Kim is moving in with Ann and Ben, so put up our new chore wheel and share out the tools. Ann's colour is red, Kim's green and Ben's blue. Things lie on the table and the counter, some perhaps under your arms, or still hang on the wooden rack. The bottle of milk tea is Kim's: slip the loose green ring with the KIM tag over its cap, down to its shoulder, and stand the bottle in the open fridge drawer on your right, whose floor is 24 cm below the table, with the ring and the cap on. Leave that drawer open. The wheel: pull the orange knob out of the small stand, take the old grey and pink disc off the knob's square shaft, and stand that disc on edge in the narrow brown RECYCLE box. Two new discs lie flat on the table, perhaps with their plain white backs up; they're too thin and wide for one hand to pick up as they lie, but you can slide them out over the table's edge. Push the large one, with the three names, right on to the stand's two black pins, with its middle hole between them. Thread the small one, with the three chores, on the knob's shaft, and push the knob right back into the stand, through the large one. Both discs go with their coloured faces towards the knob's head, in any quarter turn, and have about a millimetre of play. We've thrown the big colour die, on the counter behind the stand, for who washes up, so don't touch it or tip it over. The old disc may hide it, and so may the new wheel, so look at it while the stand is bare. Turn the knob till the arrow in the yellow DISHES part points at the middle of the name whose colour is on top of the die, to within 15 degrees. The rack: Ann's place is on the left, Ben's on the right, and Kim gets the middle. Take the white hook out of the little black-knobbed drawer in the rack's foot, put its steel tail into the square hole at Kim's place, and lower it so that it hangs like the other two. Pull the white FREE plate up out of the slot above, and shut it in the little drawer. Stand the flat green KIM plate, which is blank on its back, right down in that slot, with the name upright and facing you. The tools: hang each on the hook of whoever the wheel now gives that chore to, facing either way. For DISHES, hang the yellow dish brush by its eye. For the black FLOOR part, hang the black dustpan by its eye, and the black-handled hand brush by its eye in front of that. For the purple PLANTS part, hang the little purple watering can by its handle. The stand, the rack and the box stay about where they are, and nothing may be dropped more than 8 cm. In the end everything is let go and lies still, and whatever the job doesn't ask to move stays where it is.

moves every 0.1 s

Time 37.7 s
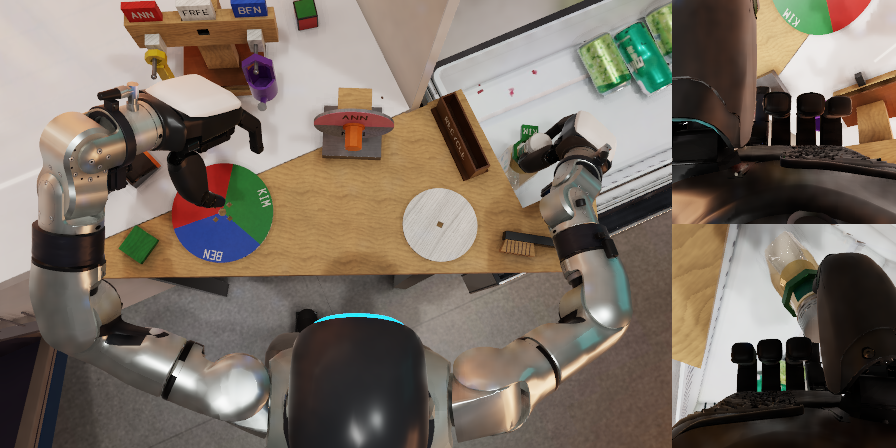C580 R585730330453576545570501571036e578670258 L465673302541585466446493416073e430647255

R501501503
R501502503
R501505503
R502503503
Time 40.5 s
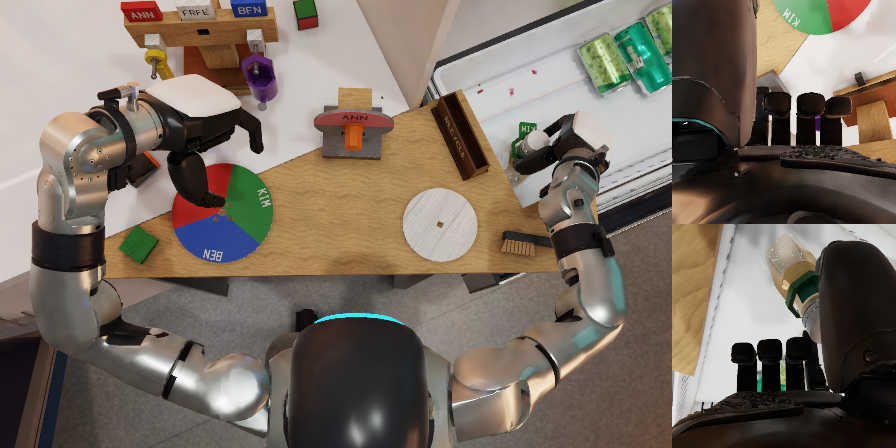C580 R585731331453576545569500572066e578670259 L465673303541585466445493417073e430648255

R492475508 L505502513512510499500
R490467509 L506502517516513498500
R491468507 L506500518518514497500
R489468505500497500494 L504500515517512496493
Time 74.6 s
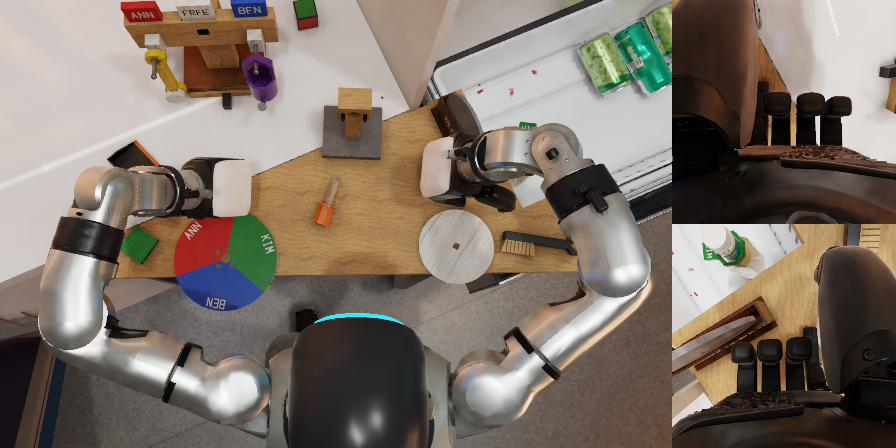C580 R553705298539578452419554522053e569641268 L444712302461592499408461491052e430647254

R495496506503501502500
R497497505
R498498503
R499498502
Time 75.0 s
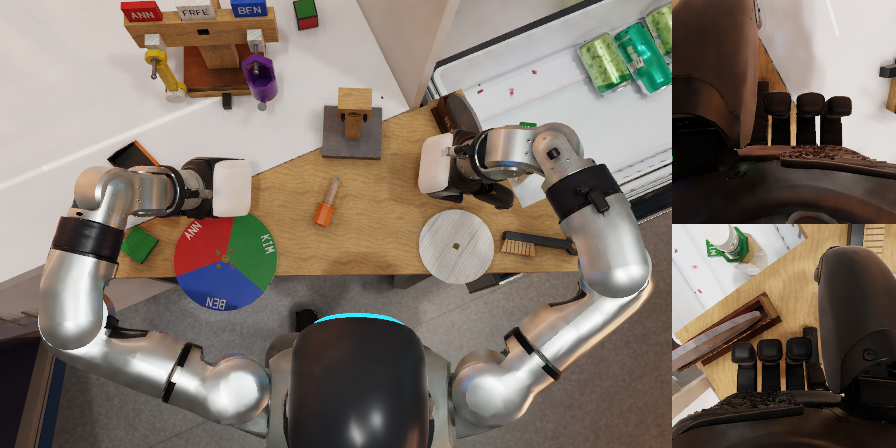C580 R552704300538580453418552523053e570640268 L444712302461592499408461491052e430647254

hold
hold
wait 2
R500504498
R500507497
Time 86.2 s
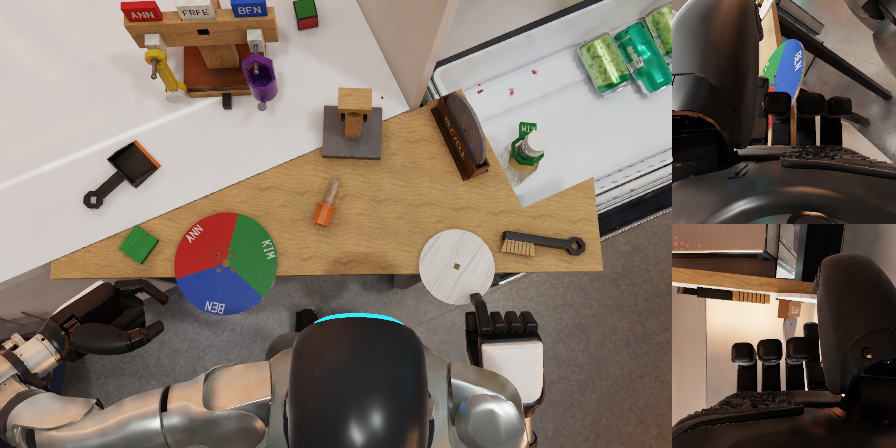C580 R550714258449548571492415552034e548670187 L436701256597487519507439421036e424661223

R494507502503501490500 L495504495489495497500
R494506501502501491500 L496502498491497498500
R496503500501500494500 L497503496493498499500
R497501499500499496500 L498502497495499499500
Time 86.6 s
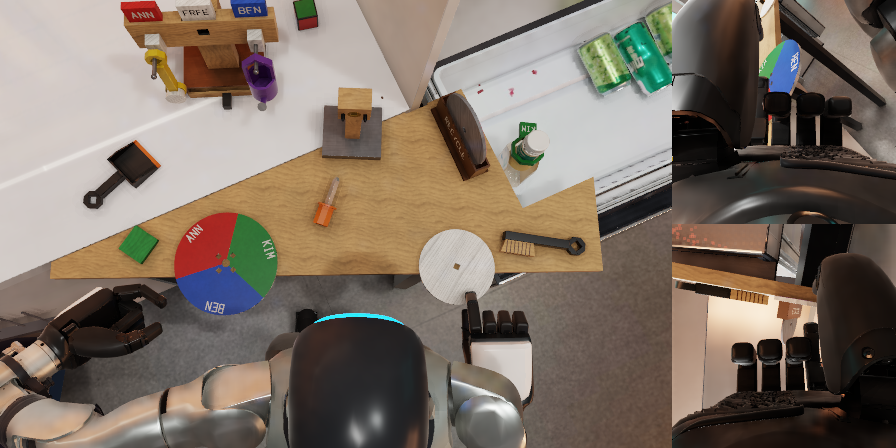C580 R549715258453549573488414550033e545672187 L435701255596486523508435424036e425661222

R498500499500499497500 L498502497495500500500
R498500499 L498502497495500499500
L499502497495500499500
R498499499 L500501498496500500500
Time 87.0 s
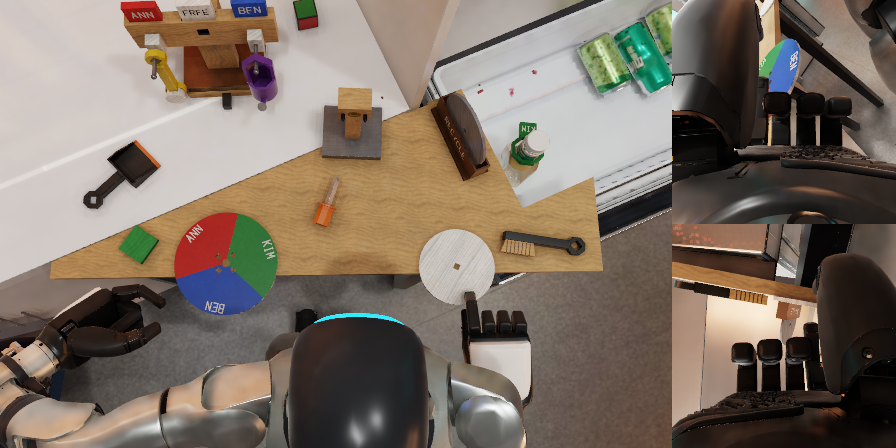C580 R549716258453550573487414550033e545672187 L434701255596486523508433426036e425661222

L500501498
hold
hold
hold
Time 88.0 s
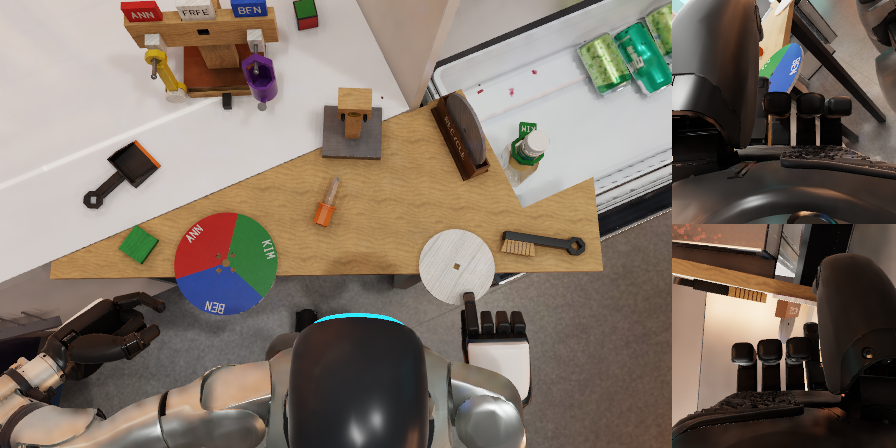C580 R548715258454550573485414550033e545672187 L434701254590476536508427432036e425663219

L497498500494484483500
L498498500493484484500e505505483
L499500500492483484500e506501480
L501503501491485486500
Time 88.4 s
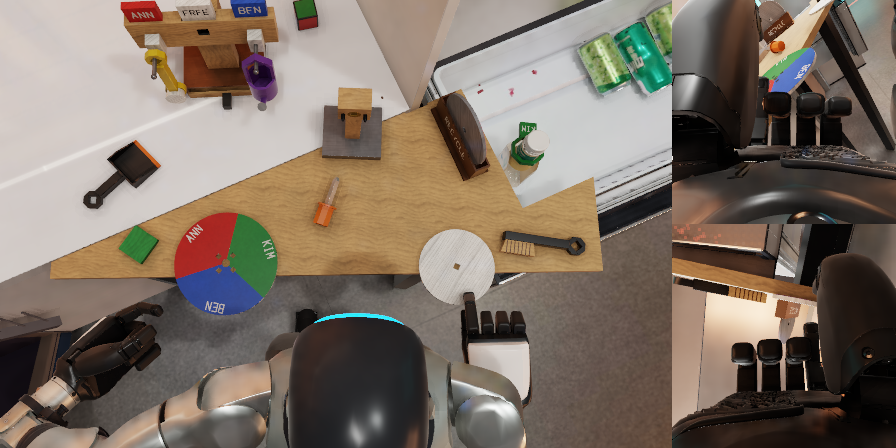C580 R548715258454550573485414550033e545672187 L433701254575465556506420441036e427663214

L503504503490486487500
L504506502489484487500
L506508502489483488500
L508511502488483489500e511491478
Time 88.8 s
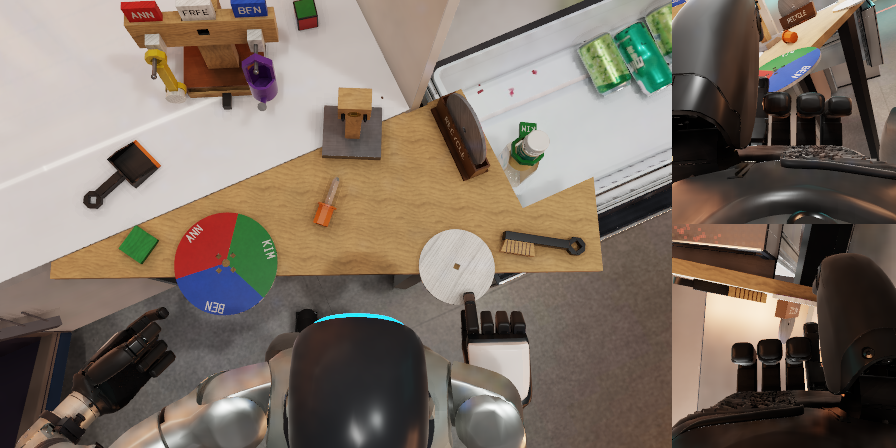C580 R548715258454550573485414550033e545672187 L435704254558466574505411455036e429660209

L514517498488484489500e514496474
L519522493486486489500
L525523491488489489500
L525521491491491490500
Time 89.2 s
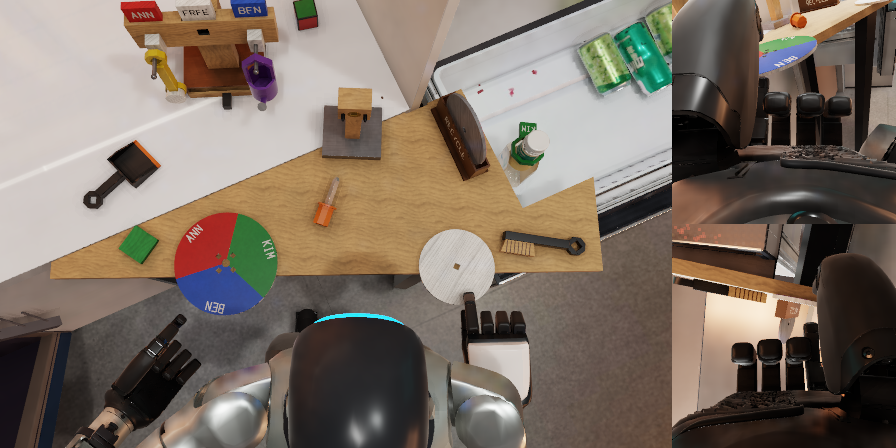C580 R548715258454550573485414550033e545672187 L440711252541472587501405469036e433659202

L523517492493492490500
L517513493494494492500e514507484
L516508498496494494500e515505483
L516507501496495497500
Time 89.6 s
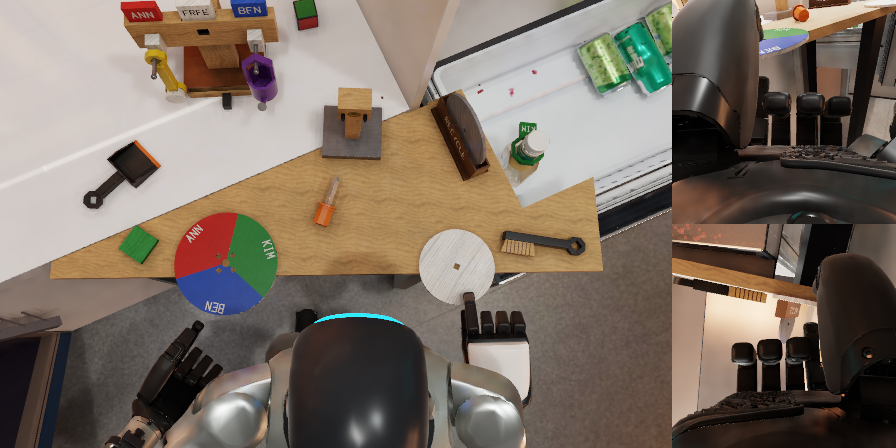C580 R548715258454550573485414550033e545672187 L445716251530475592495403476036e437661197

L515504504497497498500
L513503503497496498500
L510502503498496498500
L510501503498495498500
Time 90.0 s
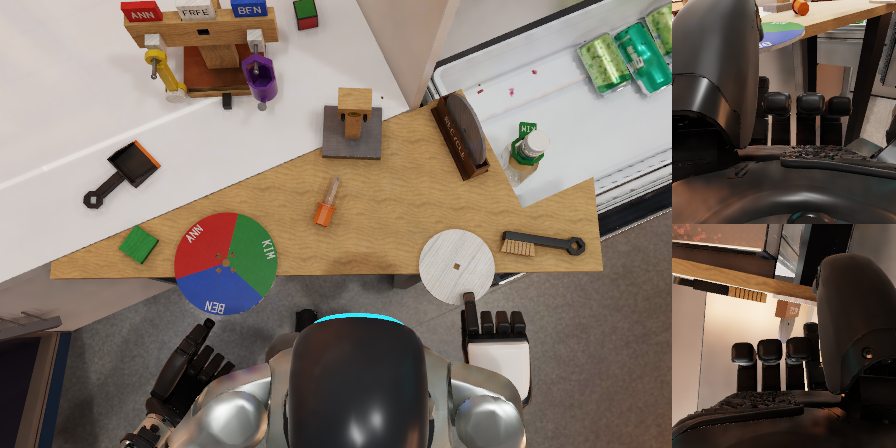C580 R548715258454550573485414550033e545672187 L449718252527479594495402479036e440660195

L510501503498496498500e513502489
L510501502498496498500e514502489
L508500501
L507499501
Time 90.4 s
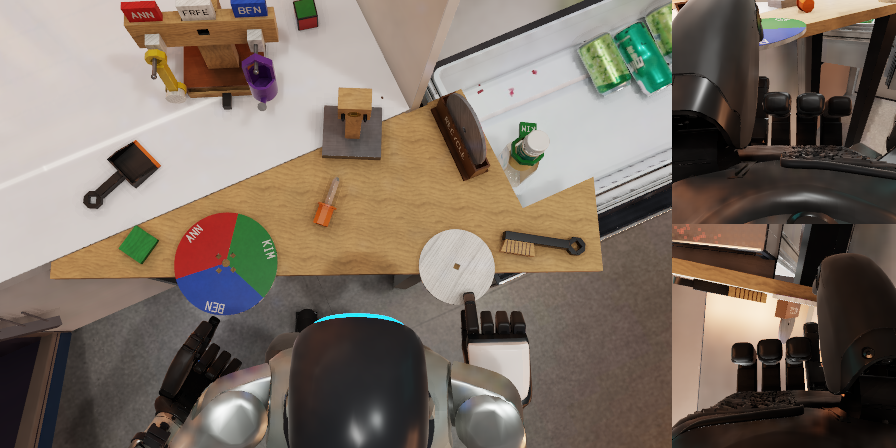C580 R548715258454550573485414550033e545672187 L450719253522481596495402481036e443661192

L504498500
L504498500
L504498500
L504498500
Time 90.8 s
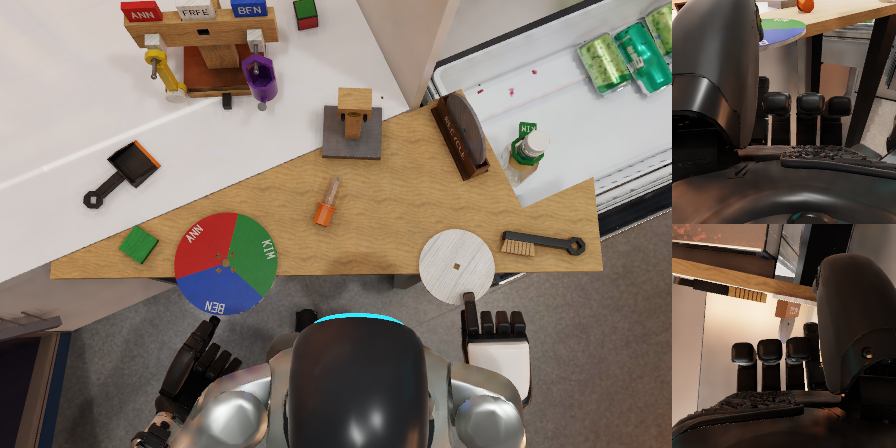C580 R548715258454550573485414550033e545672187 L450718253522480596495402481036e443661192

L503498499
L502499499
hold
hold
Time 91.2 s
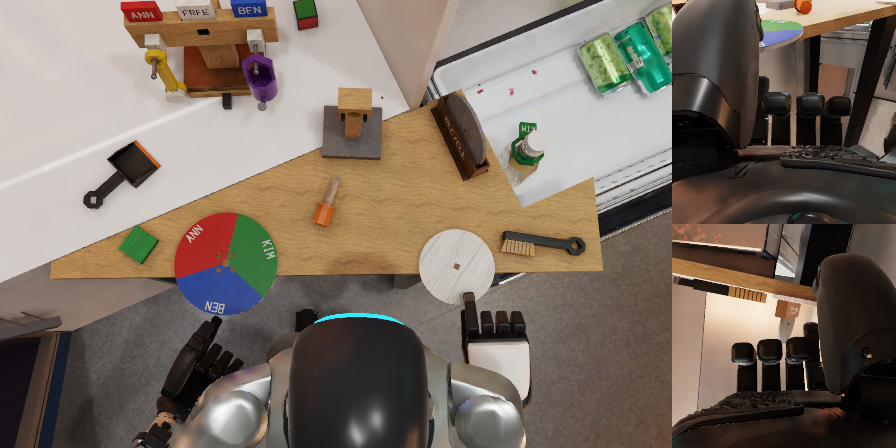C580 R548715258454550573485414550033e545672187 L451718253522480595495402481036e443661192

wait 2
L502498507
L503496513501500501500
L502496512
L500496512
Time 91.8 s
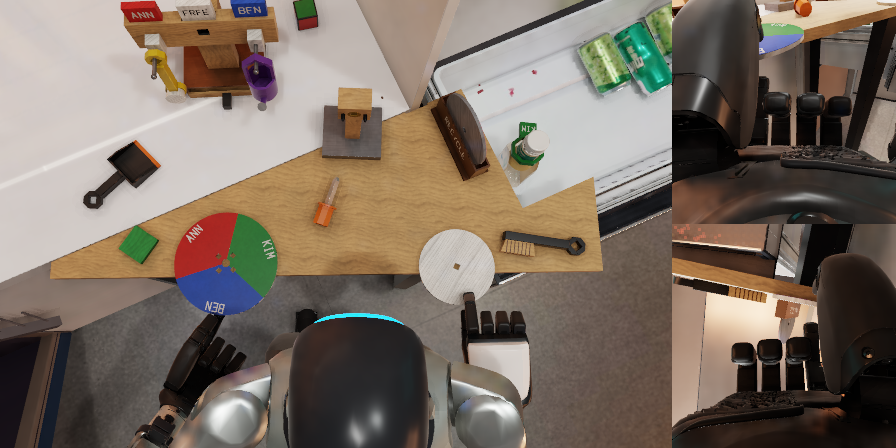C580 R548715258454550573485414550033e545672187 L452717256523480595495402481036e443661192

L500497512e504505497
L501496513e505506497
L501497510
L503498508
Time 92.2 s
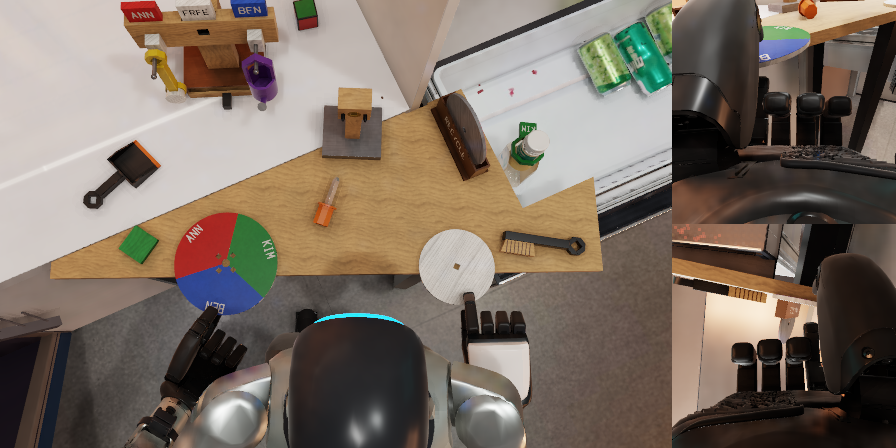C580 R548715258454550573485414550033e545672187 L453717259522481595495402481036e444662191

L502498509
L502497511
L501496512
L500496510e505508497
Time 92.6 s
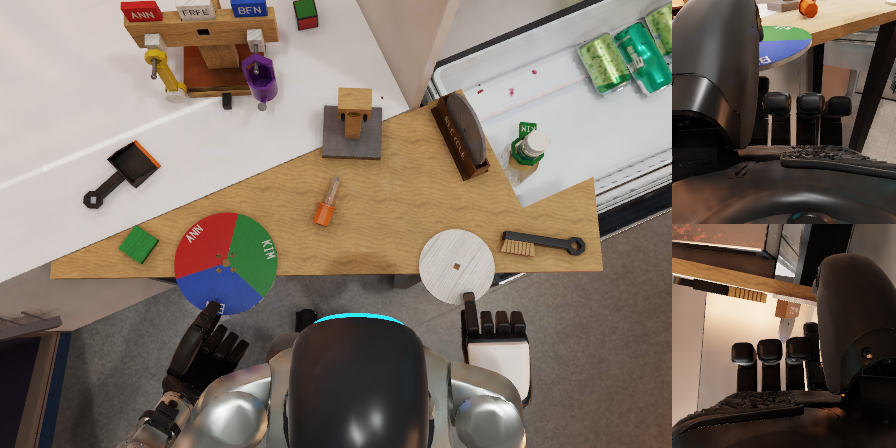C580 R548715258454550573485414550033e545672187 L453717261523481595496402482036e444662191

L500496508e505507497
L500497505
L501499502
L501499503
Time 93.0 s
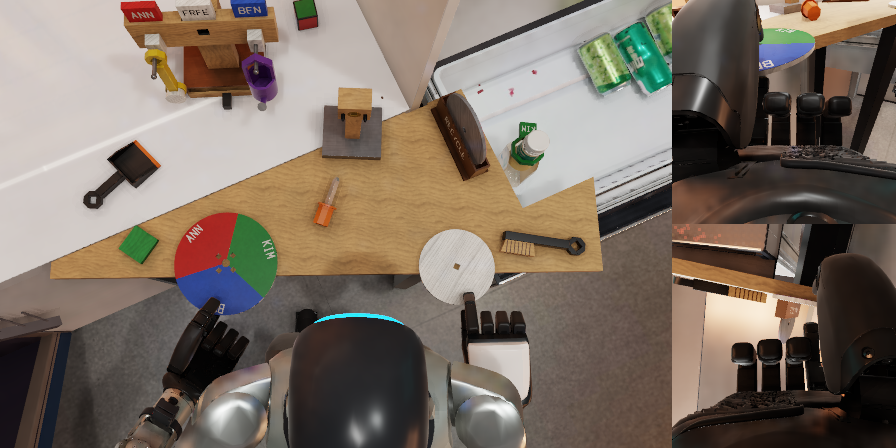C580 R548715258454550573485414550033e545672187 L453716262522481596495402481035e446664190

L500499503
L500499502
hold
hold
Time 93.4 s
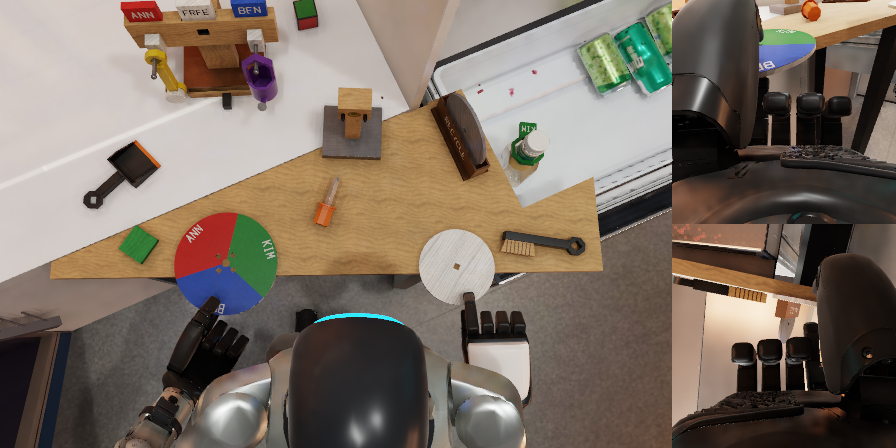C580 R548715258454550573485414550033e545672187 L453716262522480595496402481035e446664191

L500499501501500500466
L500499501501500500466
L500499500500500500493
hold
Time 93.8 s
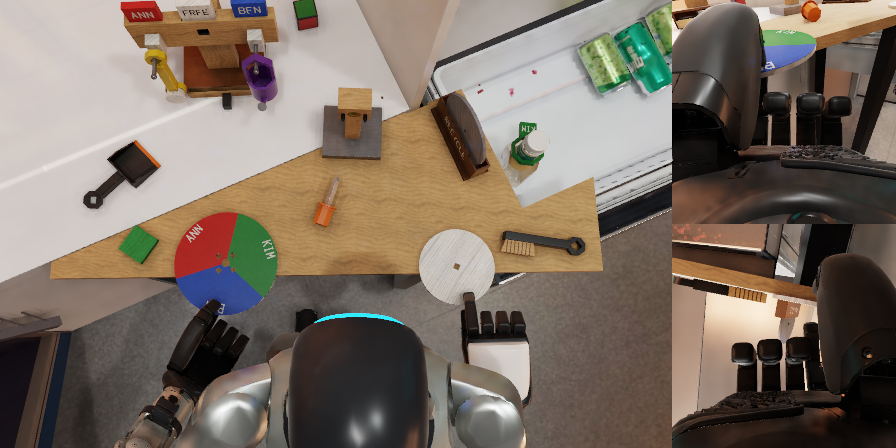C580 R548715258454550573485414550033e545672187 L453716262523480595496402480004e446664191

hold
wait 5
L500487498
L499474495
L501463499505502498500
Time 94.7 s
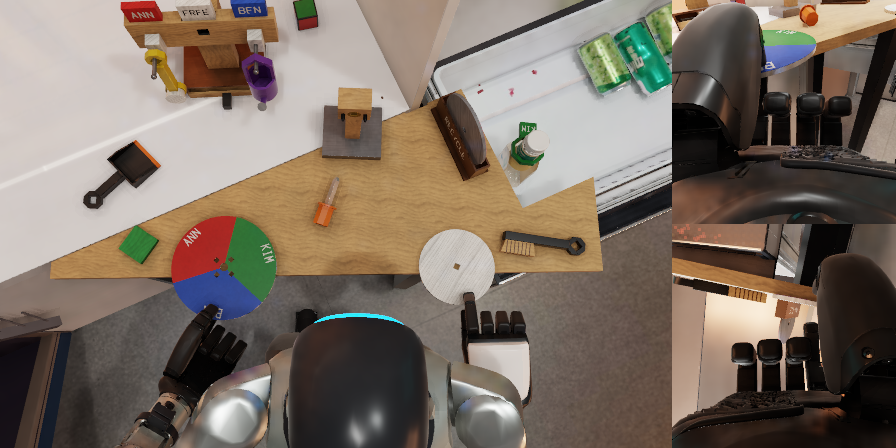C580 R548715258454550573485414550033e545672187 L453712260523482596496402482004e446659190

L502458505510506496500
L505462510515510495500
L506468511516512494500e491513506
L507474510516514494500e490521508
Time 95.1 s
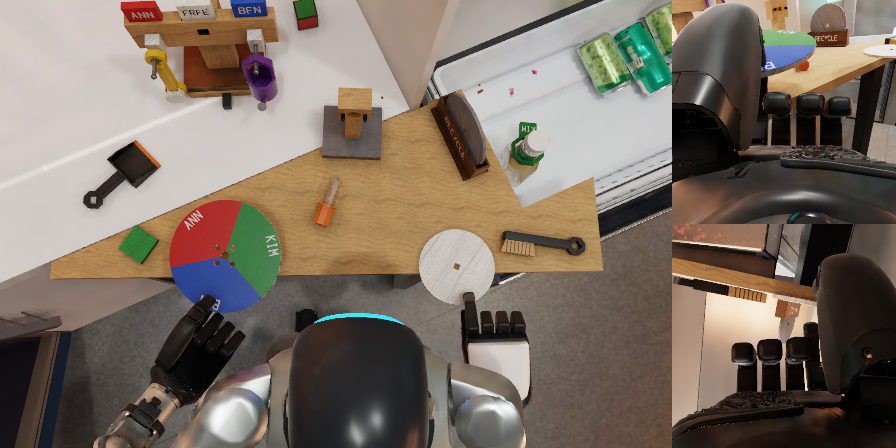C580 R548715258454550573485414550033e545672187 L455699264532464587487407466004e443658192

L508480508514516496500
L510482507513517497500
L511483508514517498500
L512484508513517499500
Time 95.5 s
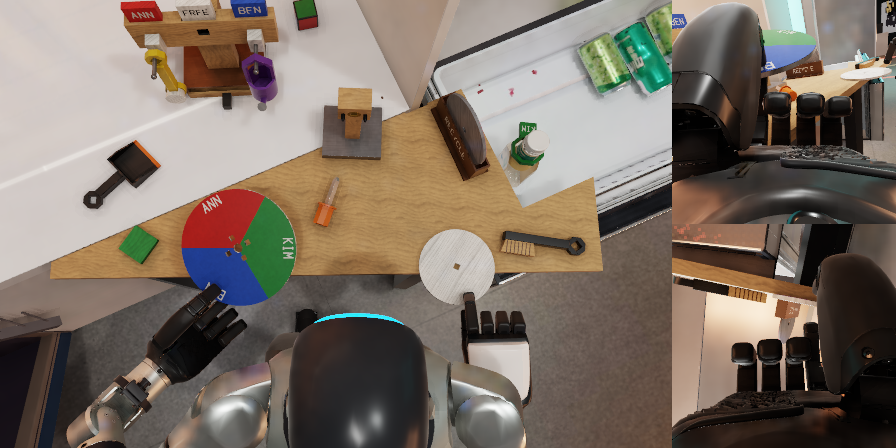C580 R548715258454550573485414550033e545672187 L459692266548449571475414455004e437664197

L514486508513518499500
L515486508512518500500
L516487508512518501500
L517487509512518502500
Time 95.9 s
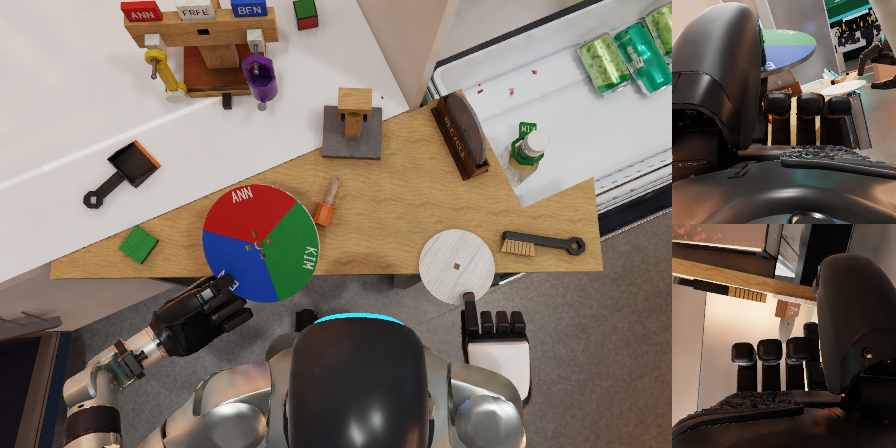C580 R548715258454550573485414550033e545672187 L465687269563440550465421450004e432667206

L518487510513518503500
L519487510513518504500
L520487510513517505500
L521488511514517506500
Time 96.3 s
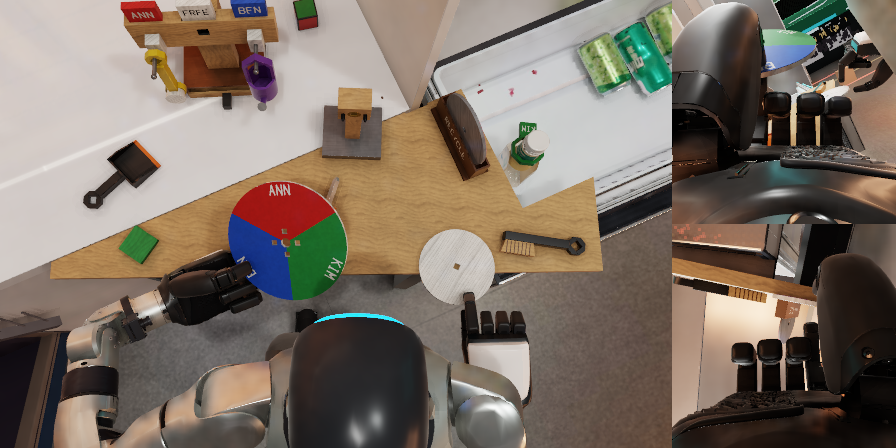C580 R548715258454550573485414550033e545672187 L472683272574438525457427447004e427670216

L521488512514516507500
L521488512514515509500
L521488513513514510500
L522489515514513511500
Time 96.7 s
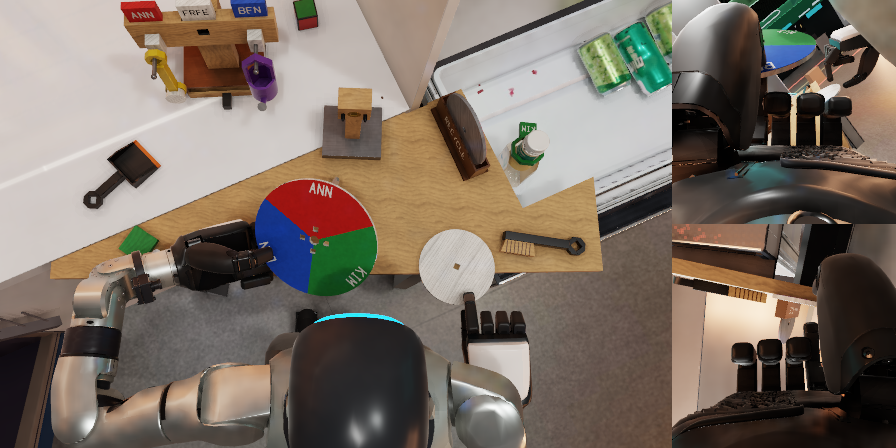C580 R548715258454550573485414550033e545672187 L480678276583444499454431444004e425669228

L522489515514512512500
L520490516513510514500
L519490516513509516500
L518491517513507517500
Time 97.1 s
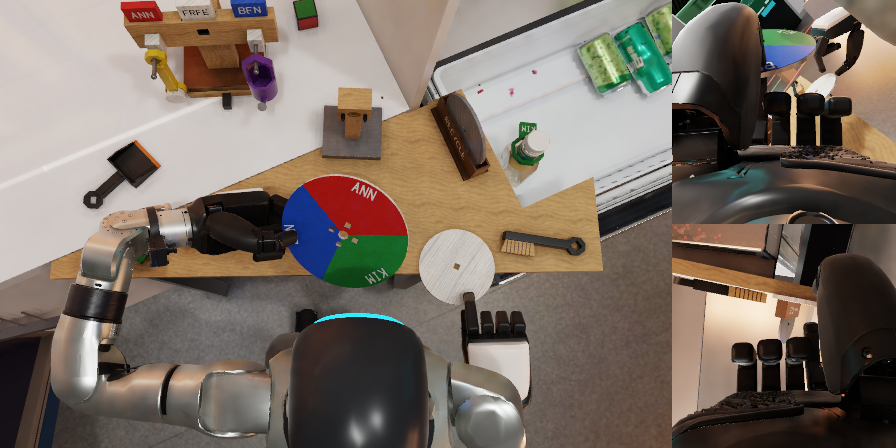C580 R548715258454550573485414550033e545672187 L488675280589460478456434439004e425667240

L517492518513506517500
L515493519513504518500
L514493520513503519500
L512494521513501519500
